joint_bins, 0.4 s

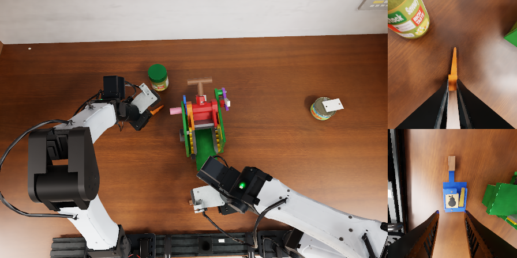R joints 54 80 46 -49 -2 -47, 138 -47 63, 4 12 -99, 98 19 7, 45. L joints 0 116 68 -22 21 45, 425 190 15, 33 -38 -87, -75 -66 1, 13. Camera 67 31 785, 36 0 -93, -2 -100 -1

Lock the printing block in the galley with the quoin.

97 90 147 71 128 129 120 129 107 144 96 129 129 0
